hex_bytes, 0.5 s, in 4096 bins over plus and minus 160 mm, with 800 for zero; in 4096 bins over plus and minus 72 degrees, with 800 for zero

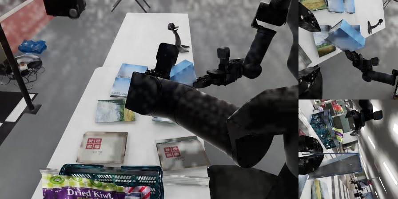R 196 596 839, -82 -7 -56, -56 27 79, 2. L 85 484 626, 36 60 72, 90 -1 -44, 80. Camera 764, 0 63 78, 100 0 0

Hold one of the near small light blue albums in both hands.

72B6A193FB087A16BDFFF8008008008008008002FF
